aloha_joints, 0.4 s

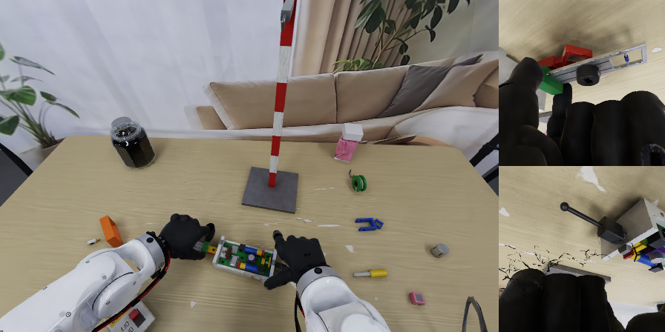R joints -94 -54 45 -115 -71 37 25, 357 -92 60, 11 48 -87, -97 25 1, 85, tips -27 -86 212, -11 -204 208, -4 -128 129, 4 -129 100, 23 -132 101. L joints 86 -50 -53 -95 60 -5 -6, 411 114 34, -13 -48 -87, 97 -24 -2, 25, tips -14 143 195, -3 169 186, -21 139 96, -6 135 87, 10 128 81. Camera 161 -12 621, 68 1 -74, 0 -100 -1
[1.496, -0.869, -0.930, -1.650, 1.046, -0.090, -0.099, 0.27, -0.014, 0.143, 0.195, -0.003, 0.169, 0.186, -0.021, 0.139, 0.096, -0.006, 0.135, 0.087, 0.010, 0.128, 0.081, -1.641, -0.939, 0.778, -2.016, -1.240, 0.650, 0.428, 0.88, -0.027, -0.086, 0.212, -0.011, -0.204, 0.208, -0.004, -0.128, 0.129, 0.004, -0.129, 0.100, 0.023, -0.132, 0.101]

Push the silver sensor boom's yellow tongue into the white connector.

[1.496, -0.869, -0.930, -1.650, 1.046, -0.090, -0.099, 0.00, -0.014, 0.143, 0.195, -0.003, 0.169, 0.186, -0.021, 0.139, 0.096, -0.006, 0.135, 0.087, 0.010, 0.128, 0.081, -1.671, -0.959, 0.781, -1.941, -1.227, 0.639, 0.335, 0.91, -0.027, -0.087, 0.212, -0.010, -0.204, 0.208, -0.004, -0.128, 0.129, 0.004, -0.129, 0.100, 0.023, -0.132, 0.101]
